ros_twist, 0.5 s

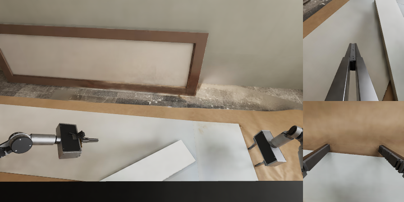R 456 -593 19, 3 2 -100, -100 3 -3, 92. L 490 293 164, 33 -63 -70, -88 -47 0, 0. Base. Camera 143 -2 865, 66 0 -75, 0 -100 0

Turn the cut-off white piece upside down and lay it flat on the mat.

right_twist: {linear: {x: -0.001, y: 0.001, z: 0.005}, angular: {x: 0.18, y: -0.12, z: -0.02}}
right_gripper: {position: 0.092}
left_twist: {linear: {x: 0.000, y: 0.000, z: 0.000}, angular: {x: 0.00, y: 0.00, z: 0.00}}
left_gripper: {position: 0.000}
cmd_vel: {linear: {x: 0.000, y: 0.000}, angular: {z: 0.000}}
